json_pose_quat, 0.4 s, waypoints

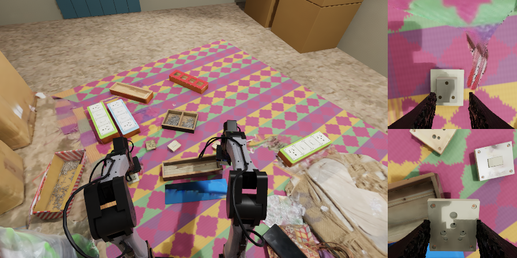R 427 -162 100, 27 -3 -96, -9 -100 1, 51. L 367 286 67, 32 15 -94, 46 -89 1, 38. Camera -59 -20 881, 65 1 -76, 3 -100 0
{"right": {"position": [0.427, -0.162, 0.100], "rotation": [0.011, 0.990, -0.046, 0.136], "gripper": 0.051}, "left": {"position": [0.367, 0.286, 0.067], "rotation": [0.035, -0.957, -0.232, -0.173], "gripper": 0.038}}

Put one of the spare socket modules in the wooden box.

{"right": {"position": [0.437, -0.122, 0.118], "rotation": [-0.001, 0.980, 0.056, 0.190], "gripper": 0.047}, "left": {"position": [0.368, 0.286, 0.067]}}
